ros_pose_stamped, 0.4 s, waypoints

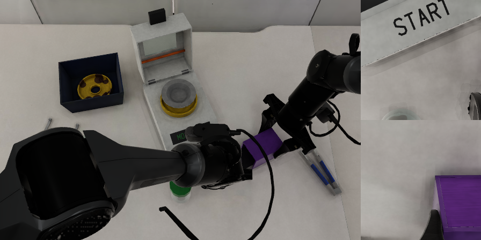R 324 -189 39, -17 30 -94, -88 -48 0, 52. L 245 -54 31, 25 -1 -97, -2 -100 1, 0. Camera 3 7 713, 49 1 -87, 1 -100 0
right_pose: {position: {x: 0.3244, y: -0.1891, z: 0.0391}, orientation: {x: -0.846, y: 0.504, z: 0.152, w: 0.088}}
right_gripper: {position: 0.0519}
left_pose: {position: {x: 0.2446, y: -0.0536, z: 0.0306}, orientation: {x: 0.992, y: -0.009, z: 0.125, w: 0.006}}
left_gripper: {position: 0.0000}

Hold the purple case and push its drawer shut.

right_pose: {position: {x: 0.3244, y: -0.1911, z: 0.0391}, orientation: {x: -0.845, y: 0.505, z: 0.153, w: 0.088}}
right_gripper: {position: 0.0458}
left_pose: {position: {x: 0.2610, y: -0.0834, z: 0.0306}, orientation: {x: 0.992, y: -0.013, z: 0.123, w: 0.002}}
